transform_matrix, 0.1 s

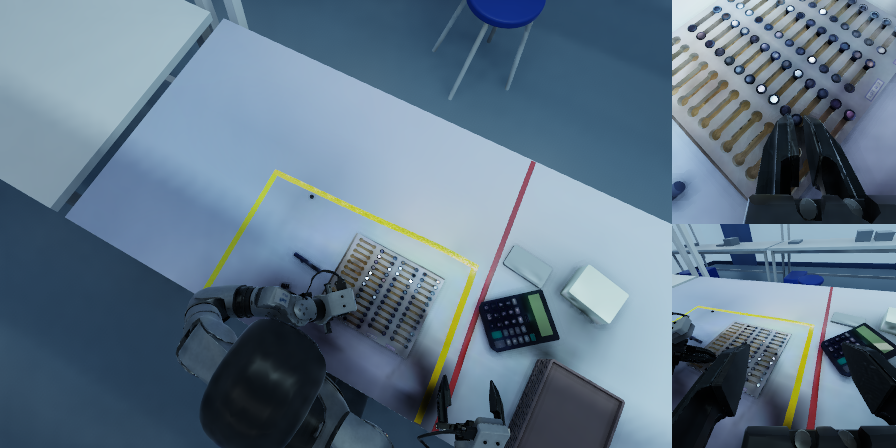R 168 -276 197, 88 40 -25, 39 -92 -7, 80. L 203 -17 19, 47 -52 -71, -74 -67 1, 9. Camera 104 -38 964, 26 15 -95, 50 -87 0
right matrix: 0.254 0.395 0.883 0.168 0.038 -0.916 0.399 -0.276 0.967 -0.067 -0.247 0.197; gripper: 0.080
left matrix: 0.481 -0.740 0.471 0.203 -0.523 -0.673 -0.524 -0.017 0.704 0.006 -0.710 0.019; gripper: 0.009

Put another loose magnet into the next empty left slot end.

right matrix: 0.253 0.395 0.883 0.168 0.039 -0.916 0.398 -0.276 0.967 -0.067 -0.248 0.197
left matrix: 0.481 -0.739 0.471 0.203 -0.522 -0.673 -0.524 -0.017 0.705 0.006 -0.710 0.019; gripper: 0.003
